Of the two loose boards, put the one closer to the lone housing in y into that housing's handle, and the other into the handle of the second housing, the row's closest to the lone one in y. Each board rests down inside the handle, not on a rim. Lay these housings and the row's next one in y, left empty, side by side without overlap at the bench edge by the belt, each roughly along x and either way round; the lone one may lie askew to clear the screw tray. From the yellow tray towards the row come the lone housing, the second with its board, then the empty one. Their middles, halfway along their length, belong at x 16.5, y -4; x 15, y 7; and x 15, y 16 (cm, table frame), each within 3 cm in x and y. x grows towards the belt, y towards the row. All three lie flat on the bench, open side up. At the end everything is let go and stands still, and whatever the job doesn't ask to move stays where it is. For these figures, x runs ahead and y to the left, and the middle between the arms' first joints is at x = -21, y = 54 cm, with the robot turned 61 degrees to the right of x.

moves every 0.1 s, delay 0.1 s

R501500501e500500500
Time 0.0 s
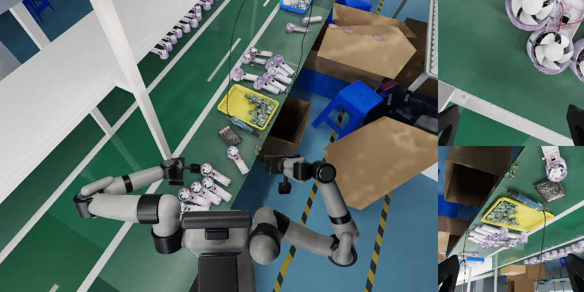C561 R558721359498582558400499498089e601718274 L449774362499600503503503400089e397687307

R505499503500502501500e500501500
R507498506501503503500e500502501
R511496509501504505500e500503502
R515495512501505506500e501504503
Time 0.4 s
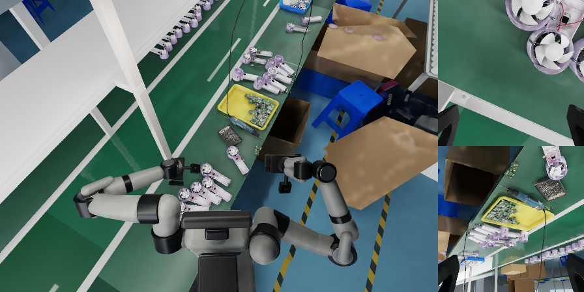C561 R559720360497581558400497499089e601718275 L449774362499600503503503400089e397687307

R519494515502506507500e501504505
R521494518502507508500e501505505
R524494519502508510500e501505506
R525494520502508510500e501506507
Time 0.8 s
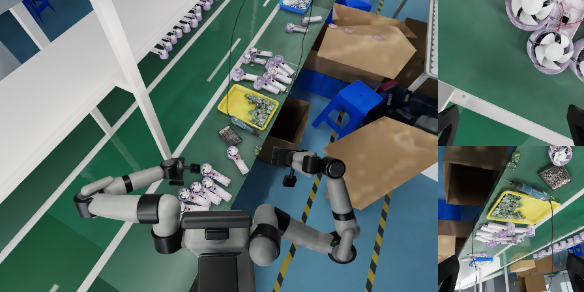C561 R566718366493580559401487506089e602719277 L449774362499600503503503400089e397687307

R527496522502509511500e500507509
R528497524502509512500e500507510
R530499525502509513500e500507511
R529502526501509513500e500508513
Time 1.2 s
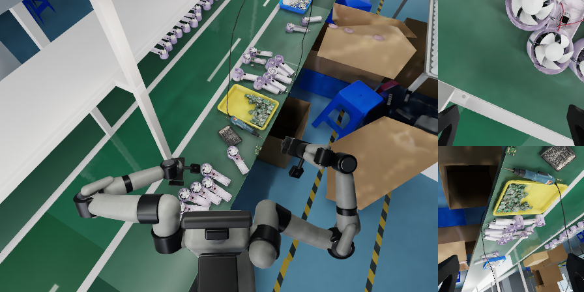C561 R576718376487578561405472516089e602722281 L449774362499600503503503400089e397687307

R528505526500509513500e499508515
R526508527500508514500e499508516
R523511529500508514500e498507517
R519516530499507513500e498507519
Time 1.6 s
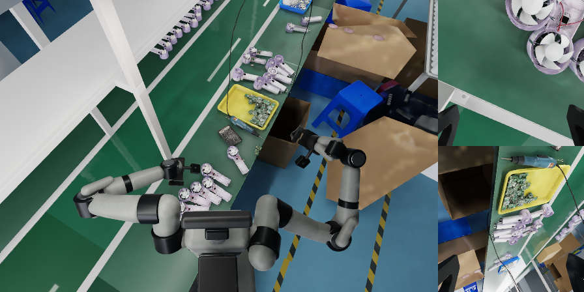C561 R586721387479576562415455527089e602724288 L449774362499600503503503400089e397687307

R514519530498506513500e497506521
R508522531497505513500e496505523
R502526532496504511500e495503524
R495527532495502510500e495501526
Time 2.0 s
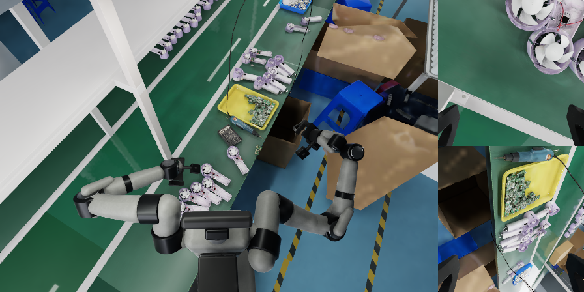C561 R590731399470575559426443535089e600726296 L449774362499600503503503400089e397687307

R488528531495501509500e494500527
R482529530494500507500e493499527
R476531528493498506500e492496528
R471531525493497504500e491494528
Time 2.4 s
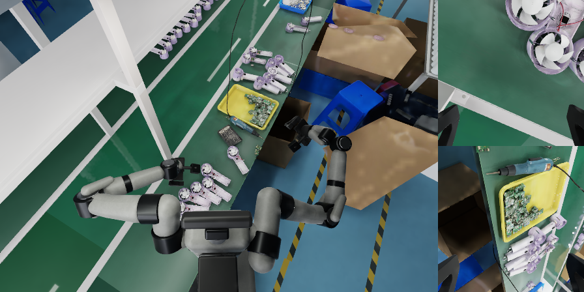C561 R584745411462577551433439541089e598726307 L449774362499600503503503400089e397687307

R468529522493496502500e490493527
R465528519493495500500e489491527
R464529515493494498500e488490526
R464528511494493496500e487488525
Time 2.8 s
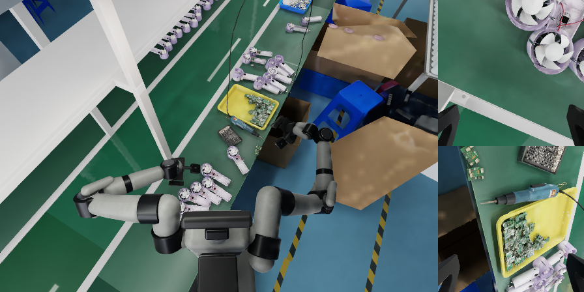C561 R570759418457582538430443544089e593722318 L449774362499600503503503400089e397687307

R466526508494493494500e487486524
R470525505494492492500e487485523
R474523502495492491500e486484521
R478521500496492490500e487484519
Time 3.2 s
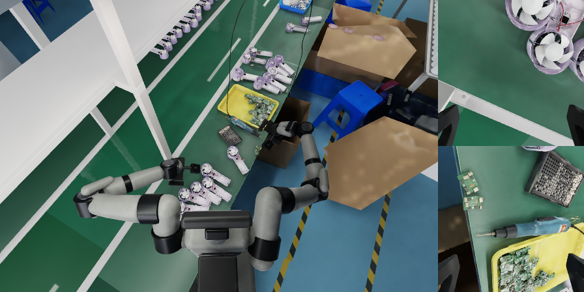C561 R556772420462589525420455540089e588717327 L449774362499600503503503400089e397687307

R483520498496492489500e486484517
R489517497497492488500e486484516
R494515497498492488500e487484514
R498513498498493488500e487484512
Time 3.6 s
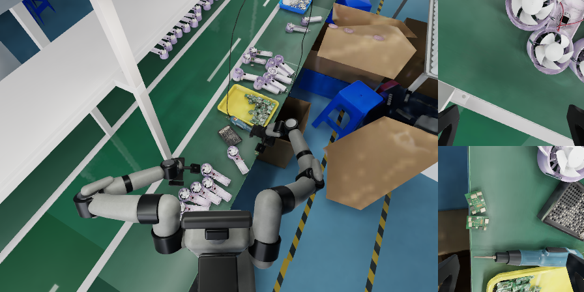C561 R550780417475596516410471532089e583710333 L449774362499600503503503400089e397687307

R502511498498494488500e488485511
R504508498499494489500e490487509
R506506499500494490500e491488507
R508505499500495491500e492489506
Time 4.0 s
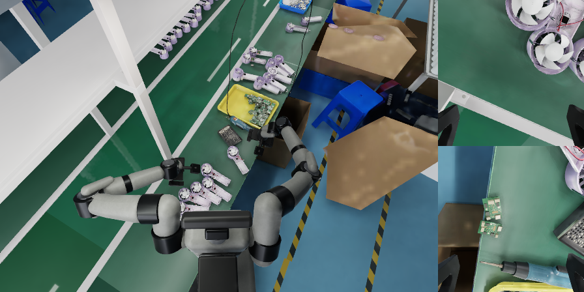C561 R550785415490599511404487524089e578705337 L449774362499600503503503400089e397687307

R508504499500496492500e493491505
R507502500500497493500e494493504
R506502501500498495500e496496503
R504502501500499497500e497498502
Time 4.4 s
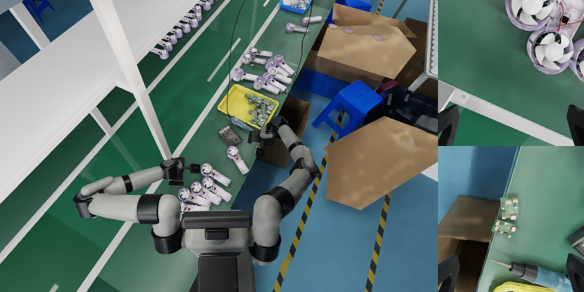C561 R553786415499599511402497519089e576701339 L449774362499600503503503400089e397687307

R502503499e499499501
R500503499
R500502500
R500502500
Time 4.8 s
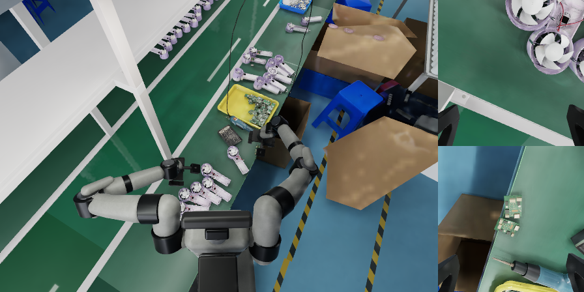C561 R554786415501599511402499518089e576701339 L449774362499600503503503400089e397687307

R501502500
R501502499
hold
hold
hold
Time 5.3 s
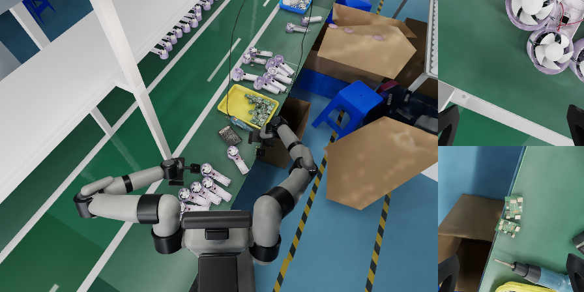C561 R554787415501599511402499518089e575701339 L449774362499600503503503400089e397687307

hold
R500510500500499500481
R500521500500499500481
R499532498500499500470
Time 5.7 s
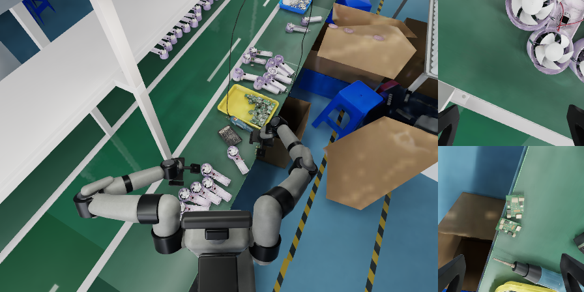C561 R554789415502599511401500517073e575702339 L449774362499600503503503400089e397687307

R498534498499499500479
R498529498499499501490
R497522499
R497518499
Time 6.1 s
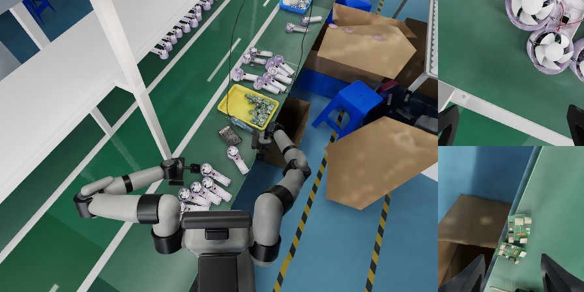C561 R555801415502599511401500516046e571709341 L449774362499600503503503400089e397687307

R498515498
R498512498
R499510499
R500508500
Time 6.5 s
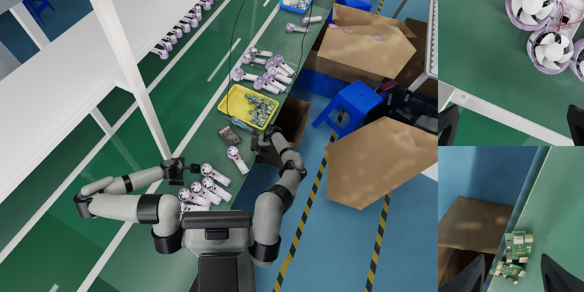C561 R554806415501599511401499516046e569712342 L449774362499600503503503400089e397687307

R499507500
R498507499
R498507499
R499507499
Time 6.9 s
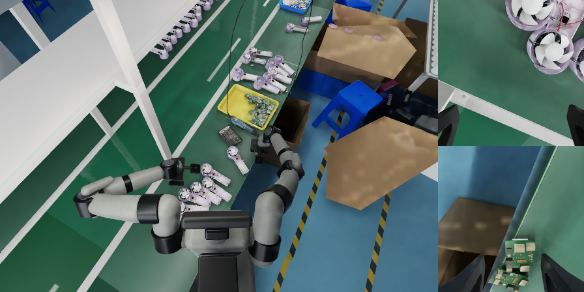C561 R554809415501599511401499516046e568714342 L449774362499600503503503400089e397687307

R500504499
R499502499
hold
hold
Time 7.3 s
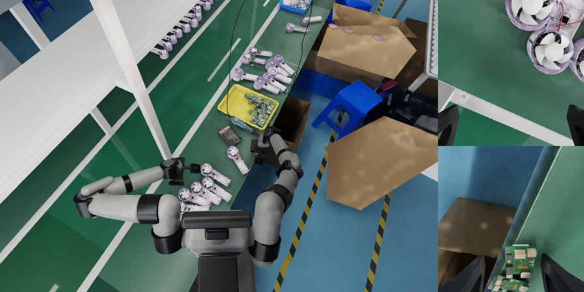C561 R554810415501599511401500516046e567714343 L449774362499600503503503400089e397687307

R497501500
R494501500
R494501500500500500470
R495501500500500500470
R498500500500500499483
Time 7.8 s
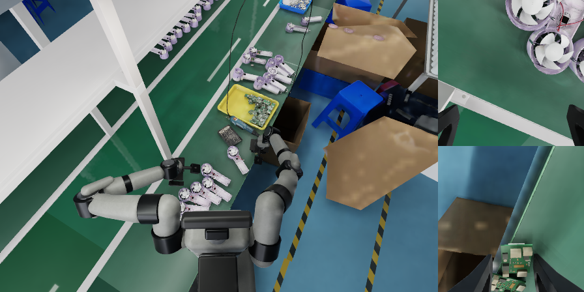C561 R553810415501599511401499516027e566715343 L449774362499600503503503400089e397687307

R500501499500500499495
R500500499500500499495
R500500499499500500495
R500486499499500500505
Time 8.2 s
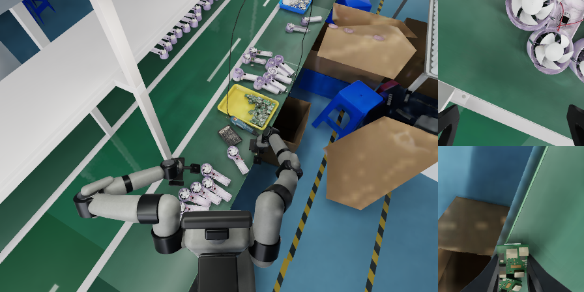C561 R553810416501599512401499516022e567714343 L449774362499600503503503400089e397687307

R503471498
R505459499501506499500
R508456499502514498500
R506472496501518498500
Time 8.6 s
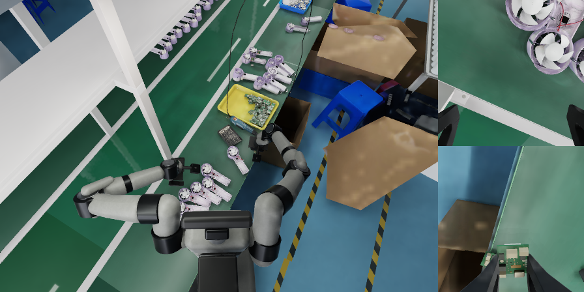C561 R551799414500599510402498522021e572709340 L449774362499600503503503400089e397687307

R504486494500519498500
R501496491499519499500
R498497492500519499500
R498497494500520499500
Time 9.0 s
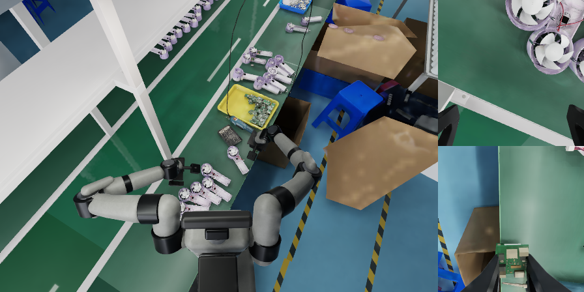C561 R550794412504599510412498547021e579703335 L449774362499600503503503400089e397687307

R497498492500519499500
R497498492500519499500
R497498491499519500500
R497498492499520500500
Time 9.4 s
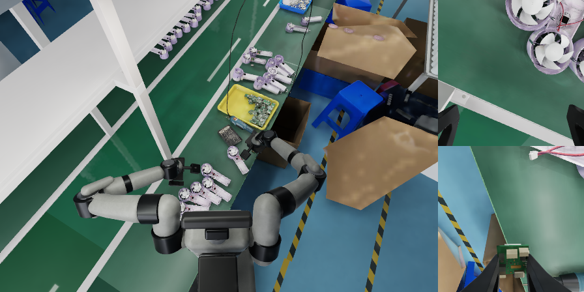C561 R548793409506599509429498570021e582702333 L449774362499600503503503400089e397687307

R497498492500520499500
R495499491499519499500
R495499491499519500500
R495499492500519500500
